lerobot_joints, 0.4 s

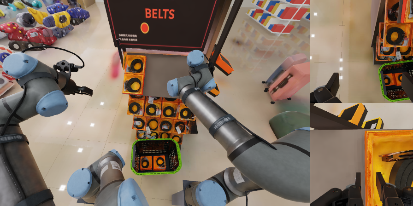R joints -63 -92 -97 -58 59 -245, 644 -283 1243, 54 -30 -79, -82 1 -57, 24. L joints -45 -53 -110 -86 71 41, 369 364 1306, 48 1 -88, -1 -100 -2, 88. Camera -48 -45 1777, 64 4 -77, 8 -100 1
{"right_j1.pos": -63.2, "right_j2.pos": -91.8, "right_j3.pos": -96.7, "right_j4.pos": -57.9, "right_j5.pos": 58.9, "right_j6.pos": -244.6, "right_grip.pos": 27, "left_j1.pos": -45.2, "left_j2.pos": -52.9, "left_j3.pos": -109.5, "left_j4.pos": -85.5, "left_j5.pos": 71.0, "left_j6.pos": 40.8, "left_grip.pos": 100}

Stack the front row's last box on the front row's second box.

{"right_j1.pos": -63.5, "right_j2.pos": -92.3, "right_j3.pos": -96.9, "right_j4.pos": -57.1, "right_j5.pos": 59.0, "right_j6.pos": -244.9, "right_grip.pos": 27, "left_j1.pos": -45.2, "left_j2.pos": -52.9, "left_j3.pos": -109.5, "left_j4.pos": -85.5, "left_j5.pos": 71.0, "left_j6.pos": 40.8, "left_grip.pos": 100}
